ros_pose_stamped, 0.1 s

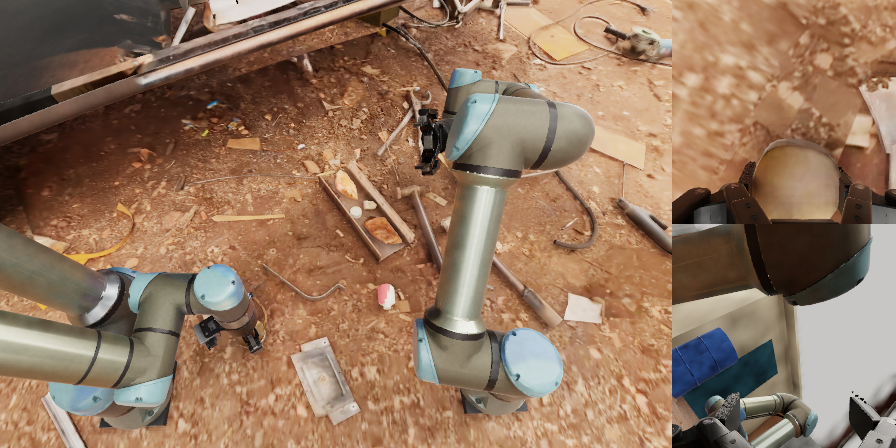R 435 -240 326, -67 55 50, 65 11 75, 88. L 120 155 25, 0 0 -100, 86 51 0, 62. Camera -126 -39 936, 52 -2 -86, -3 -100 0
right_pose: {position: {x: 0.4348, y: -0.2404, z: 0.3261}, orientation: {x: 0.089, y: -0.493, z: -0.662, w: 0.557}}
right_gripper: {position: 0.0876}
left_pose: {position: {x: 0.1204, y: 0.1552, z: 0.0253}, orientation: {x: -0.497, y: -0.868, z: 0.000, w: 0.001}}
left_gripper: {position: 0.0625}

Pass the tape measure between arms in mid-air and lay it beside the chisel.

right_pose: {position: {x: 0.4348, y: -0.2405, z: 0.3263}, orientation: {x: 0.089, y: -0.493, z: -0.662, w: 0.557}}
left_pose: {position: {x: 0.1204, y: 0.1553, z: 0.0250}, orientation: {x: -0.497, y: -0.868, z: 0.000, w: 0.001}}
left_gripper: {position: 0.0755}
